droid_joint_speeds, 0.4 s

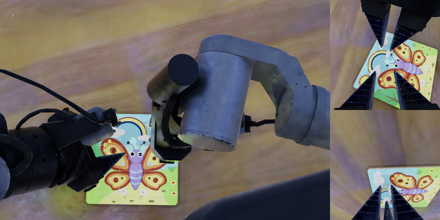R joints -36 -21 50 -99 -35 80 78, 293 12 17, 6 20 -98, -96 28 0, 21. L joints -26 52 -52 -96 86 38 150, 292 77 15, 8 -69 -72, -99 -14 3, 39. Camera 149 33 888, 20 -5 -98, -26 -97 0

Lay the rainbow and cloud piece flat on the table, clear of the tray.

[0.00, 0.01, 0.01, 0.00, 0.02, 0.01, 0.01, 0.96, 0.01, 0.00, 0.01, 0.01, 0.02, 0.00, 0.04, 0.62]
